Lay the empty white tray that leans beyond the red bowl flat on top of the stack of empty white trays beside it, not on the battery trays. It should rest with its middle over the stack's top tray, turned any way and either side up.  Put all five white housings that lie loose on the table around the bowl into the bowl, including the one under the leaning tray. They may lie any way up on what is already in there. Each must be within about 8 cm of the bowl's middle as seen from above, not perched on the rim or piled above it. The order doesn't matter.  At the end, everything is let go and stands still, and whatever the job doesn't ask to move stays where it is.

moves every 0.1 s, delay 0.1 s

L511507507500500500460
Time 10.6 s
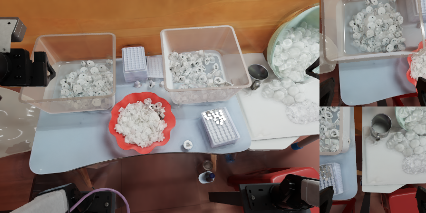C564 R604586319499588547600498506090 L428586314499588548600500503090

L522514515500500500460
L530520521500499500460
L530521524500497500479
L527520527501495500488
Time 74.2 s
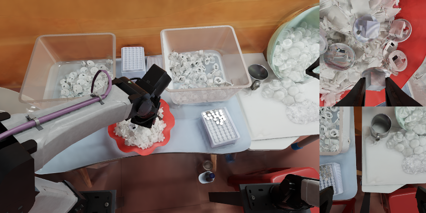C564 R604586319499588547600498506090 L495644314514595528530469590021

L498503501507500501500
L498503501507500501500
L498501502506500501500
L498498503506500500500
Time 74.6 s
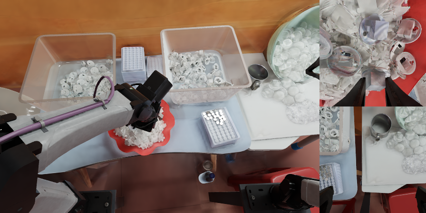C564 R604586319499588547600498506090 L495646312513595529531468590021

L498497504506499500500
L497497503505499500500
L497496503505499500500
L497496502504499500500
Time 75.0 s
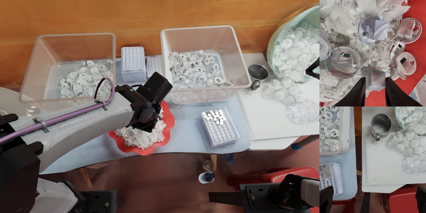C564 R604586319499588547600498506090 L495646313513594531531467589021

L497496502504500500500
L499497502
hold
hold
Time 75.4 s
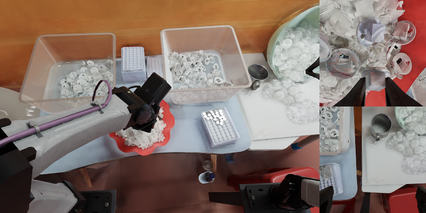C564 R604586319499588547600498506090 L495645313513593534530464588021

hold
hold
hold
L500499499499500500514
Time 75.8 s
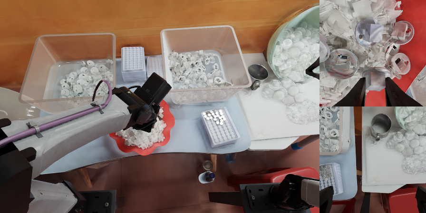C564 R604586319499588547600498506090 L495645313513593534531463588021

L500497499499500500509
L500489499499500500505
L500481499
L501476514504498499500
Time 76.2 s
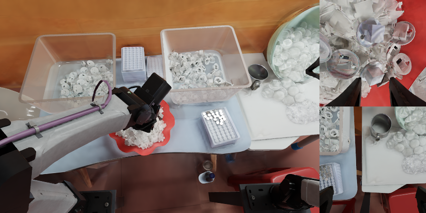C564 R604586319499588547600498506090 L494644313512594533531465588030

L502474530508497497500
L501479534509496497500
L500484542511495496500
L501488548513495496500
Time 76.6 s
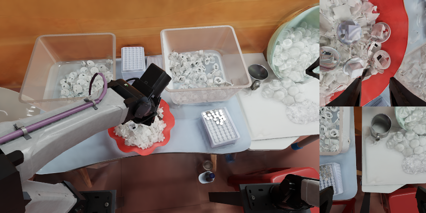C564 R604586319499588547600498506090 L495637320514590541528457586030

L503491551514495495500
L504492555515495495500
L505492557516494494500
L506491558517494494500
